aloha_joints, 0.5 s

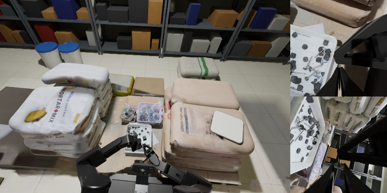R joints -21 30 66 -108 71 11 25, 381 11 147, 78 62 -10, -10 27 96, 16. L joints 35 -31 -52 107 51 -16 -72, 374 42 148, 17 -51 -84, -94 -33 0, 4. Camera -86 -7 1218, 68 4 -73, 9 -100 3
[0.619, -0.533, -0.906, 1.860, 0.889, -0.280, -1.248, 0.04, -0.366, 0.522, 1.149, -1.885, 1.230, 0.195, 0.433, 0.16]

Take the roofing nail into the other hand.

[0.617, -0.535, -0.906, 1.865, 0.885, -0.277, -1.244, 0.13, -0.367, 0.524, 1.148, -1.882, 1.230, 0.187, 0.425, 0.00]
